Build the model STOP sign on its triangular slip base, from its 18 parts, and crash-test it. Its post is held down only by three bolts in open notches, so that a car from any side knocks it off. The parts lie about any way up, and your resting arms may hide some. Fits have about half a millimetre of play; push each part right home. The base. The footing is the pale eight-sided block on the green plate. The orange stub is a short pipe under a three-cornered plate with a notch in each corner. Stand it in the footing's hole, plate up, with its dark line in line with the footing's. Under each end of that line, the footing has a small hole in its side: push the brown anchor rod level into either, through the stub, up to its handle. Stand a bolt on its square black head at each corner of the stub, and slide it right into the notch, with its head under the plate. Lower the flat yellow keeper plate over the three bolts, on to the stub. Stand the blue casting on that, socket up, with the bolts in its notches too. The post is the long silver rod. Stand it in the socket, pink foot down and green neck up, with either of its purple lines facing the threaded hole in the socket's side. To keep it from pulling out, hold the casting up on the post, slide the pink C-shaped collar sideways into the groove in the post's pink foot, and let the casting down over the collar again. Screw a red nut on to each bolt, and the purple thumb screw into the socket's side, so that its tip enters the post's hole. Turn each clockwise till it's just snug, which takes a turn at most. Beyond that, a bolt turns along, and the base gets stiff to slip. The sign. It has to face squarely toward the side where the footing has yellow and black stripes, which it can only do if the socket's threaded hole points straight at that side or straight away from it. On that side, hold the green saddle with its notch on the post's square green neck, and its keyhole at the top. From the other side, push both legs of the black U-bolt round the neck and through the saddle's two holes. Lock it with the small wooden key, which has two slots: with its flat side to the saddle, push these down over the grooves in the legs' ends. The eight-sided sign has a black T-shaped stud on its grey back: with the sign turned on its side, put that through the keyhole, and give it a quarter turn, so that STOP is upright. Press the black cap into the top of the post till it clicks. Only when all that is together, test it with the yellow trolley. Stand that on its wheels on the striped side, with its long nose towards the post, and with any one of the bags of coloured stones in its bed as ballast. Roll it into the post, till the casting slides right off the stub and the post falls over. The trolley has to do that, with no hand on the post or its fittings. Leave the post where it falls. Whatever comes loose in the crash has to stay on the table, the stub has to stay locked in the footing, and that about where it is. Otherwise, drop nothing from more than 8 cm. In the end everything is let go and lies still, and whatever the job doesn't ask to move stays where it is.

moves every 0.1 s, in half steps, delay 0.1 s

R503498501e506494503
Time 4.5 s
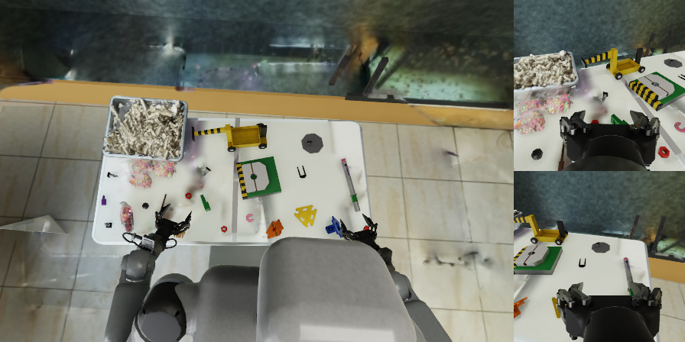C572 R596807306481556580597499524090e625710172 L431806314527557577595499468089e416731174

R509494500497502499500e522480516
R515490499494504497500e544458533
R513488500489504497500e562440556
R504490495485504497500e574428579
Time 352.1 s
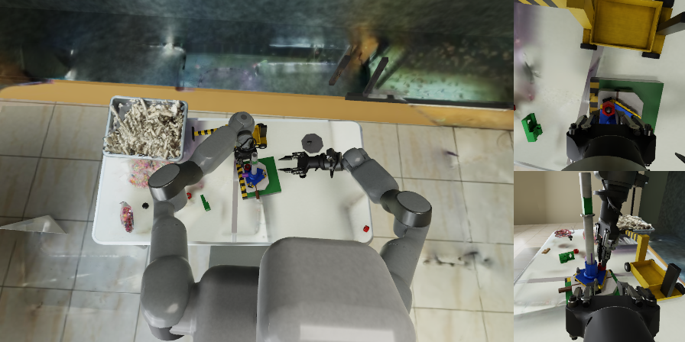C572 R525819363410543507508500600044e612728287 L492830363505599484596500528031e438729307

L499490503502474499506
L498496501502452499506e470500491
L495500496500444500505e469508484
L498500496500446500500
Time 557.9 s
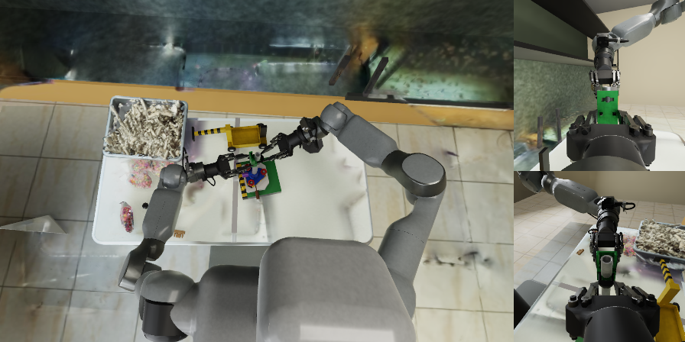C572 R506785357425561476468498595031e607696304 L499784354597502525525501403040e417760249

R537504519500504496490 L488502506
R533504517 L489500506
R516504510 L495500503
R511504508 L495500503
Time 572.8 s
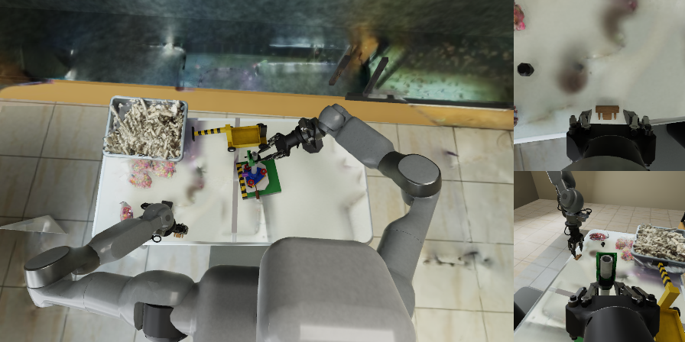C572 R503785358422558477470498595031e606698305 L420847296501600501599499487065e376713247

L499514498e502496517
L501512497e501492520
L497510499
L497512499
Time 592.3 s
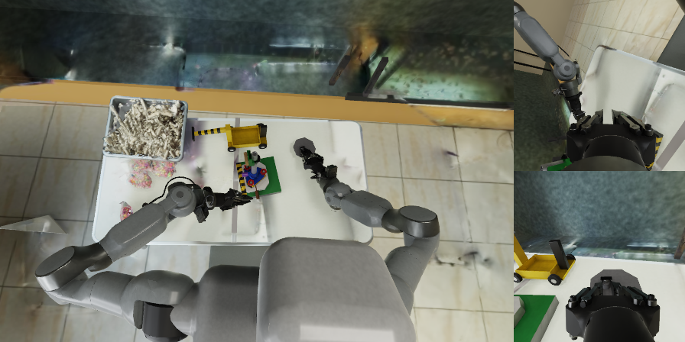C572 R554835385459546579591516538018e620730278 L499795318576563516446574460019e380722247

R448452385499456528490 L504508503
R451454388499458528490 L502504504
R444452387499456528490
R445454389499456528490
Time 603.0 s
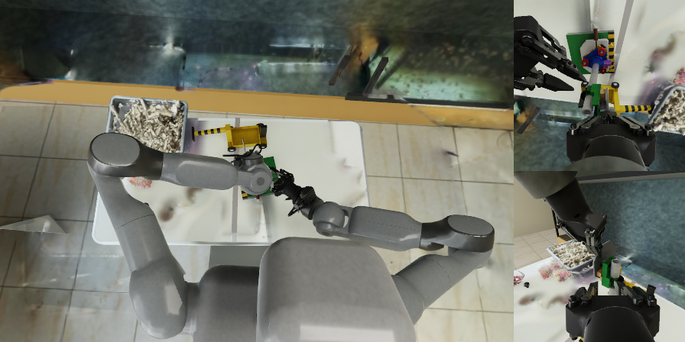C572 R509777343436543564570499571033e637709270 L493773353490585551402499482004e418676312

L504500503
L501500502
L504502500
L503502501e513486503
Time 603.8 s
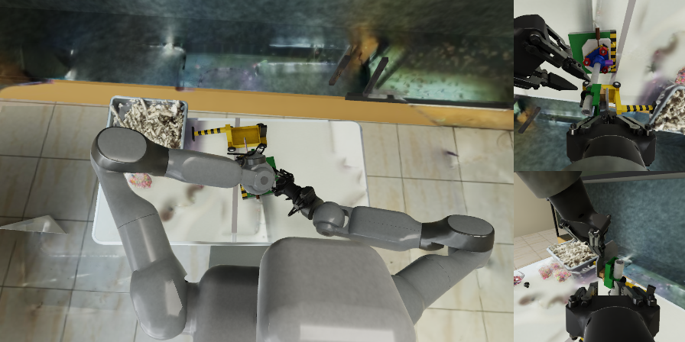C572 R509777343436543564570499571033e637709270 L494773353490585552402499482004e423670314

L500502500499500503497
L503502501498500505497
L503502501494500505497
L503502501491500505497e520478503
L501504502479498499497e505476497
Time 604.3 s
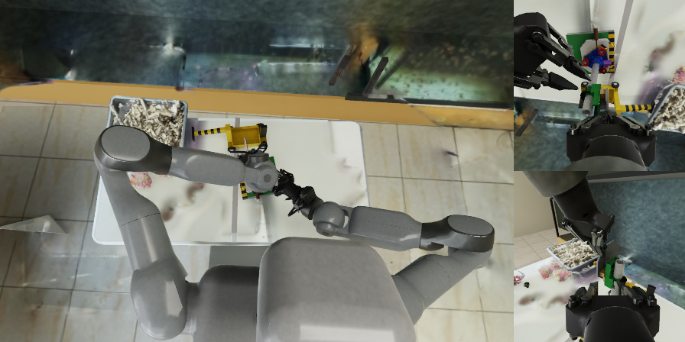C572 R509777343436543564570499571033e637709270 L495773354487586550402496482004e424669314

L500504504471500497497
L498504505469498493497
L498506505469496493497
L497506504469496493497
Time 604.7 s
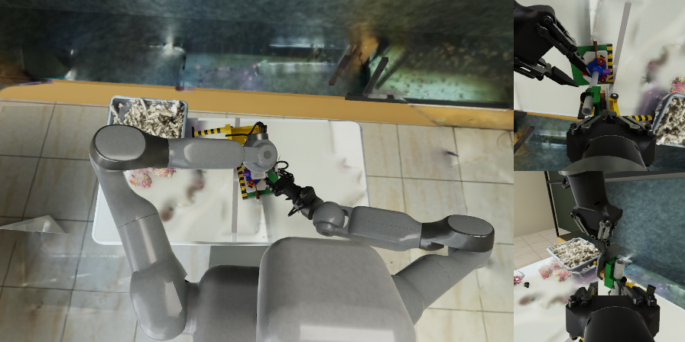C572 R509777343436543564570499571033e637709270 L495773355489594532402494483004e423667313

L497506504469496493497
L495508503467496492497e501500502
L490508503467496492497e503502501
L487508505469496491497
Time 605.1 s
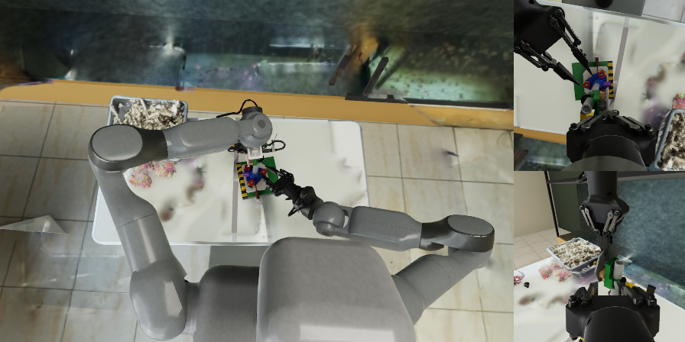C572 R509777343436543564570499571033e637709270 L494773355494599510402495482004e422668313

L486508503469496491497
L488508504469496491497
L491508505469496491497
L491508505469496491497e530510514
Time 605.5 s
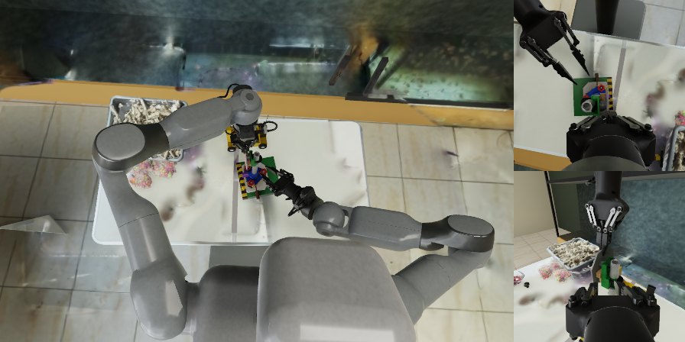C572 R509777343436543564570499571033e637709270 L492774355500599486402497482004e424671314

L489510506469496491497e537508515
L486510507469496493497
L486510507469496493497
L488508508482498496497
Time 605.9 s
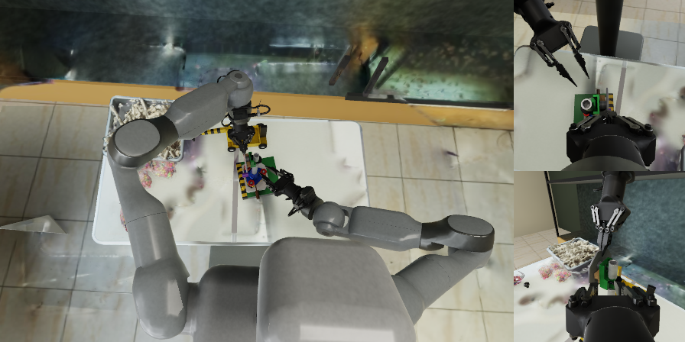C572 R509777343436543564570499571033e637709270 L491774355507593463402500481004e430674317

L493506508
L497504499
L500504496
L498504496
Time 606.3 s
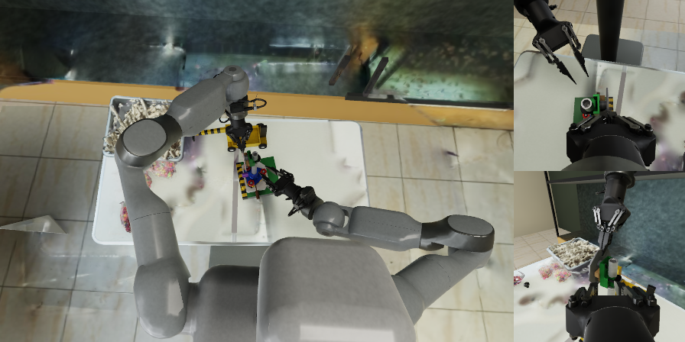C572 R509777343436543564570499571033e637709270 L490775356509591459402500480004e432676318

L498504496
L498504496
L498504496
L498502496499500503515
L498502496499500503515
L499500498500500500513
hold
Le504490500
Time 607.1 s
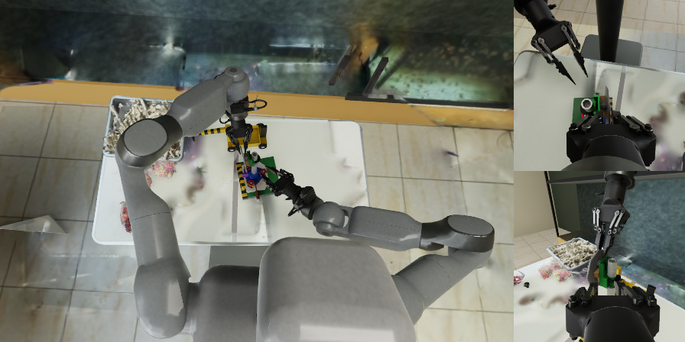C572 R509777343436543564570499571033e637709270 L490775356508591459402500480017e432677318

Le507490501
hold
hold
hold
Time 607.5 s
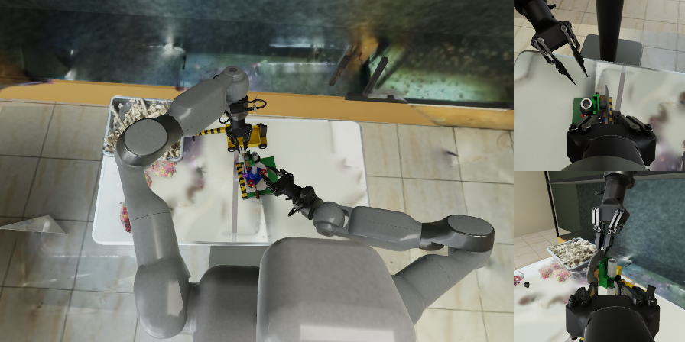C572 R509777343436543564570499571033e637709270 L490775356508591459402500480017e433676318

hold
hold
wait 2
L502498499510500502500
L501498497521500505500
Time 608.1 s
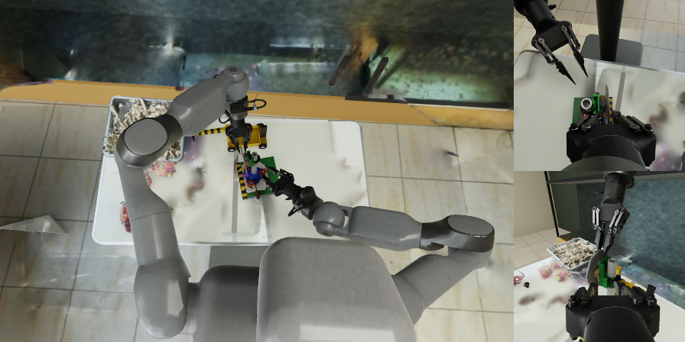C572 R509777343436543564570499571033e637709270 L490775356508592461402500480017e432675318

L500494491523502506500
L501496488523502506500
L500498491513500503483
L500498491503502501483e498486496
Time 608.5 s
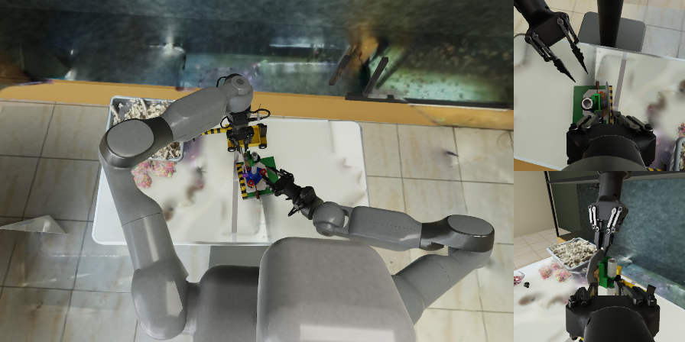C572 R509777343436543564570499571033e637709270 L490774356504597476402499480014e427669315

L497500499500500500490e504492500
hold
hold
hold
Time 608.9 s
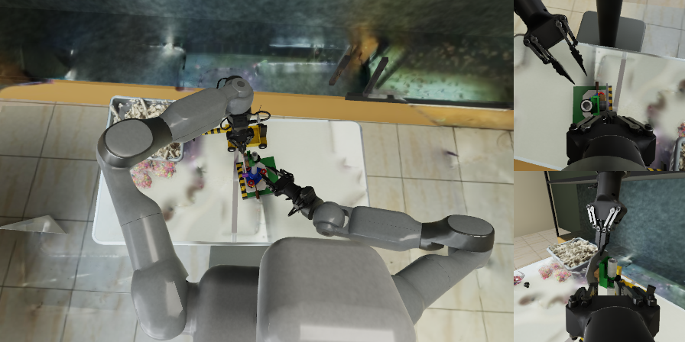C572 R509777343436543564570499571033e637709270 L490774355504597476402499480004e427668315

L501502502490500498497
L499502503479500495497
L497504508478498496497
L497504513479498495497
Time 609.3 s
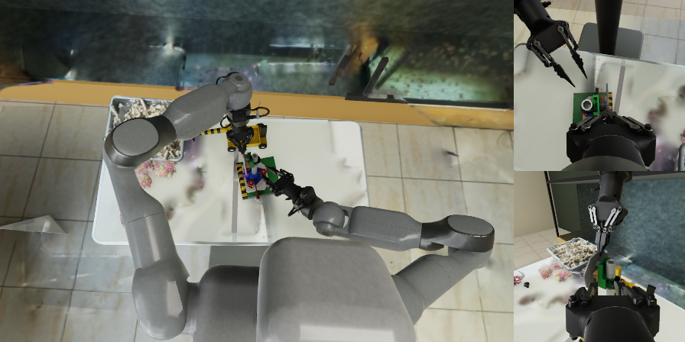C572 R509777343436543564570499571033e637709270 L490774354506594466402499481004e429670316

L498504510487498497497
L498504510
L500500504500500500515
L500500500500500500515
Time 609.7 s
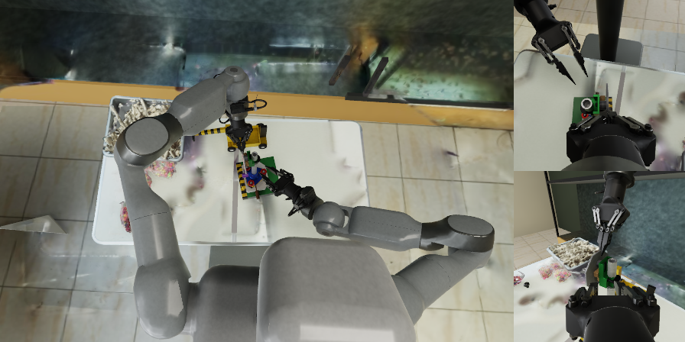C572 R509777343436543564570499571033e637709270 L490775356508591460402499480004e433674318

L500502500500500500513
hold
hold
hold
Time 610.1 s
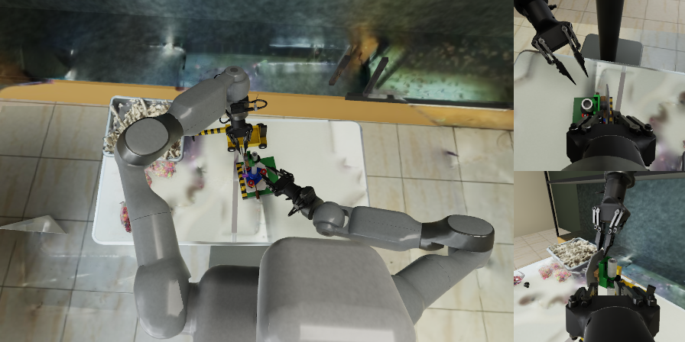C572 R509777343436543564570499571033e637709270 L490775356508591459402500480017e433674318

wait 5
L495472512
L491444522503500501500
L473446518517498507500e470446482
L454462503531498516500
L433482479536500522506
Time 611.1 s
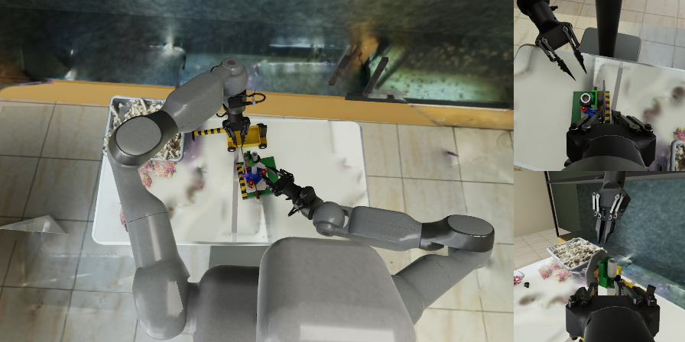C572 R509777343436543564570499571033e637709270 L486767360504594468402497478017e429669316

L430494464539504523506
L422512457531508520506
L422524454524512517500e444468457
L412542456516514514500e443486460
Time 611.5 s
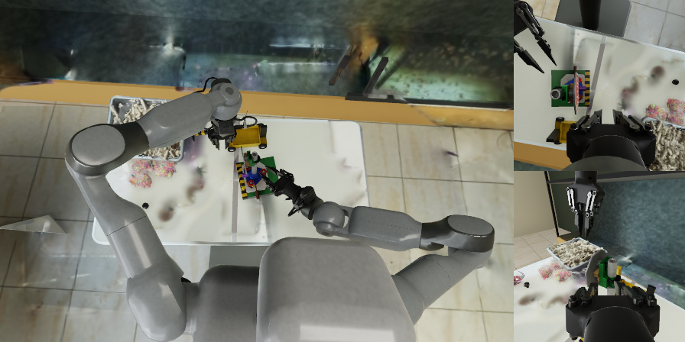C572 R509777343436543564570499571033e637709270 L470767356489599493403488478023e415659307

L408550453513518511500
L405558455510518511500
L406560454507520510500
L407562456506520508506
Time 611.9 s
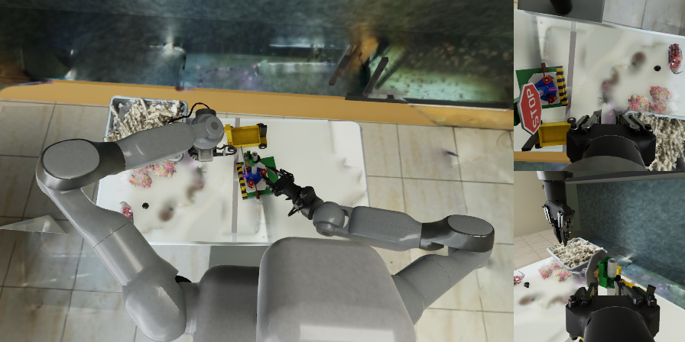C572 R509777343436543564570499571033e637709270 L450777349480598506402481489024e402660298

L405566452504520507506e430542444
L407568451498524505506e433546440
L406572454496524505500
L403574456493526504500
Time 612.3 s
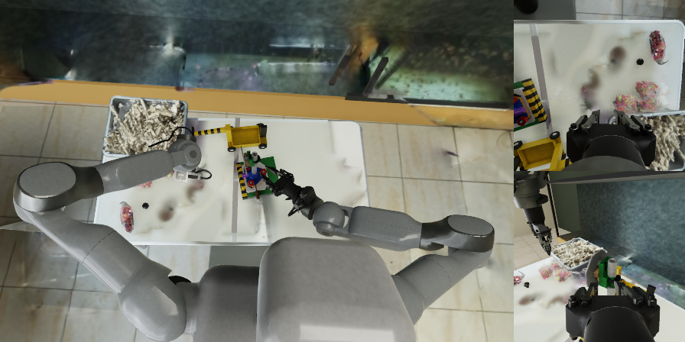C572 R509777343436543564570499571033e637709270 L430790342477596513403476505030e389668287

L399576453492528502500
L398576456490528503500
L398578456488526502500e484508472
L406578463483528502506e503494505
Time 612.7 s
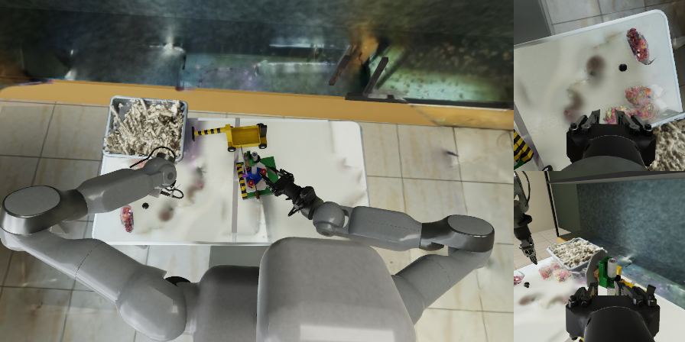C572 R509777343436543564570499571033e637709270 L411806334478597513407476528031e381674277

L405578468479532504506
L419580474471536501507
L425586473463536499500
L429584485464536500505e583522613
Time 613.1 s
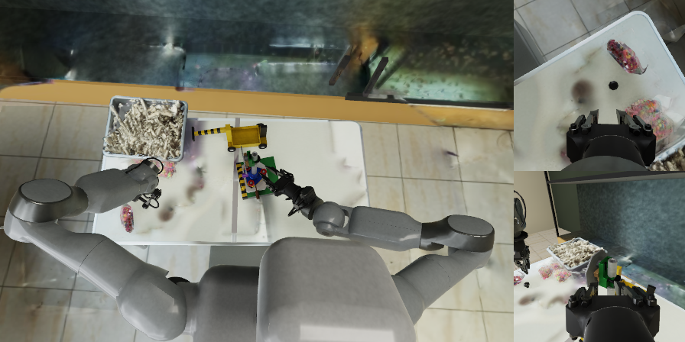C572 R509777343436543564570499571033e637709270 L396823326482598500418485555038e385675283

L426582484465536502500e592544608
L442566487478524505500
L460556492491508505500
L484538495
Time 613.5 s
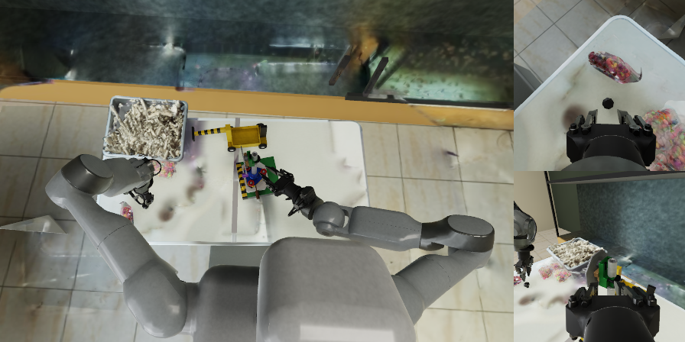C572 R509777343436543564570499571033e637709270 L385838323480597485430497572041e398682299

L494522501500502500500
L499508503
hold
L502500504
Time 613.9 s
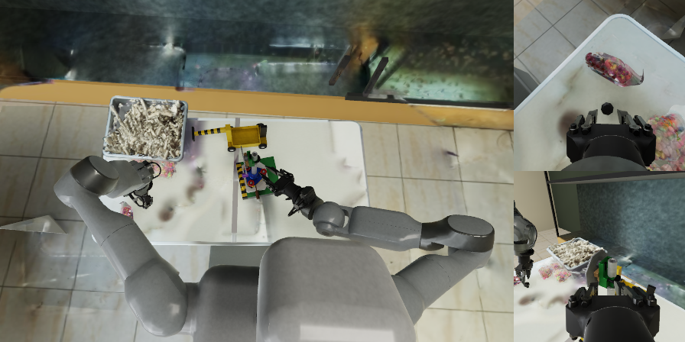C572 R509777343436543564570499571033e637709270 L383842322480597484431497572041e400687300

L502500504
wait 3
L500508500499518498500
L499514498499534498500
L497516490498524501500
L496516488498510501500
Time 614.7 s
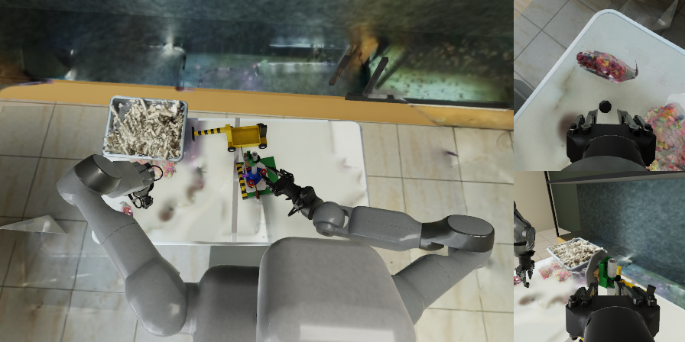C572 R509777343436543564570499571033e637709270 L383843323478597488442498581041e401687301

L496514493
L493512495498504501500
L494512497498506501500
L496510497
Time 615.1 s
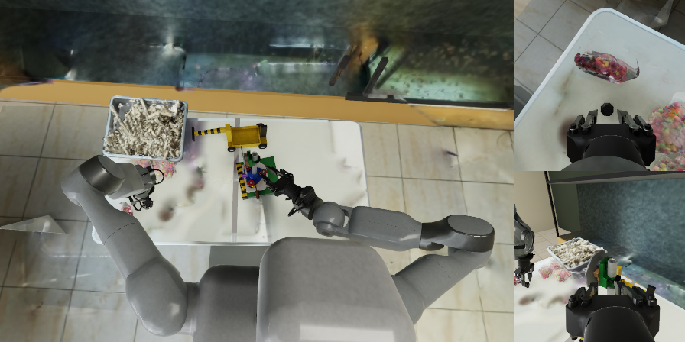C572 R509777343436543564570499571033e637709270 L383846322478597488446498584041e402689302

L495504496500502500460
L496500497500500500460
L496500497500500500470
L496500497500500500476
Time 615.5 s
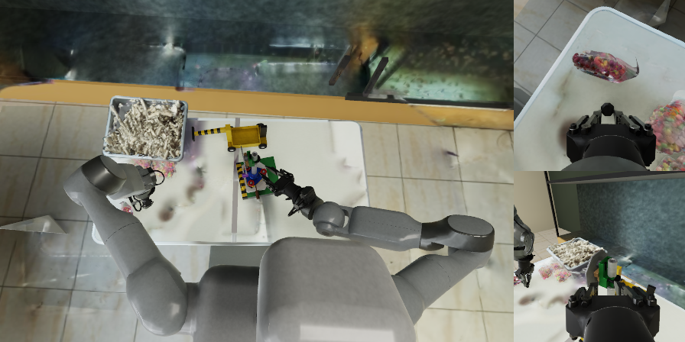C572 R509777343436543564570499571033e637709270 L383847322478597488447498585025e402690302

L496500497500500500476
L496500497500498500476
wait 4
L501468497
L503436494498498501490
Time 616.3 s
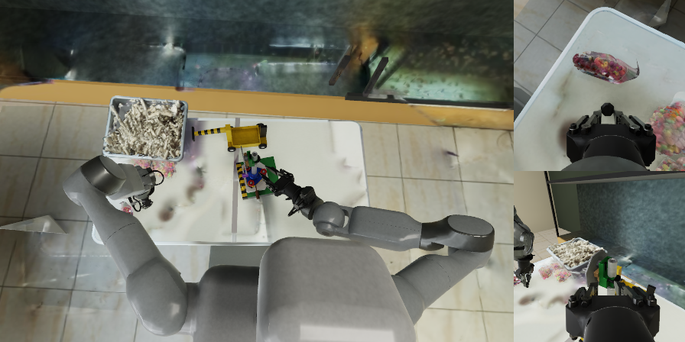C572 R509777343436543564570499571033e637709270 L382846322478597488447498584025e401689302

L525416474500480500490
L546414449500464500490
L561414430499456498490
L572412429501454497490
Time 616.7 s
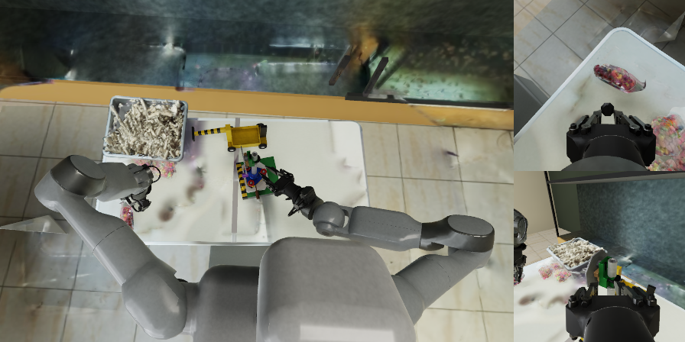C572 R509777343436543564570499571033e637709270 L386830315478596483432497573025e395675295

L582410440503452496490e481420454
L591410449500452496490e500418469
L592410477500460500490
L601416495501464497490
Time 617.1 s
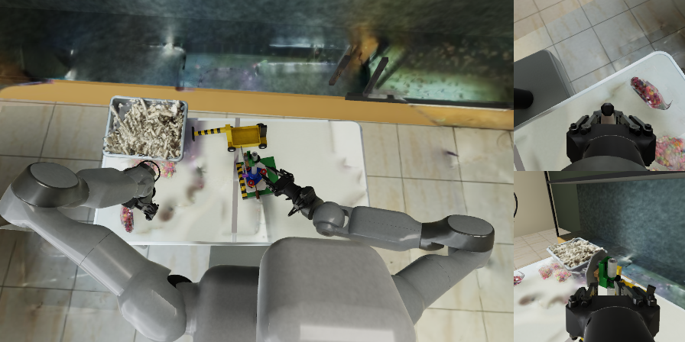C572 R509777343436543564570499571033e637709270 L401812303486596477410497544025e391660286

L610420513503466496490e549428520
L608420521502468499490e575416540
L600422523501470502490
L603426521501468502490
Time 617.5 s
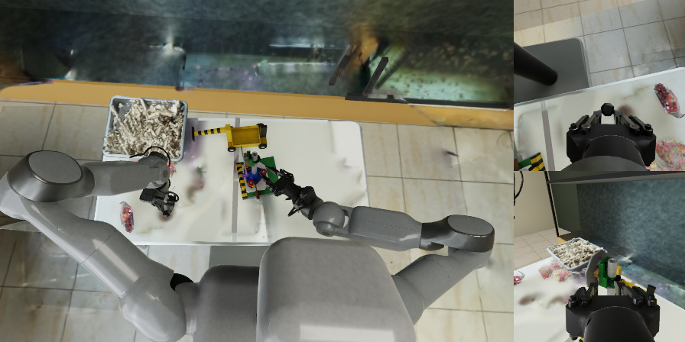C572 R509777343436543564570499571033e637709270 L423796305494597475402498517025e400646288

L604426527503468501490
L606426531502470499490
L604430536502468499490e582440511
L603432542503468501490e582446510
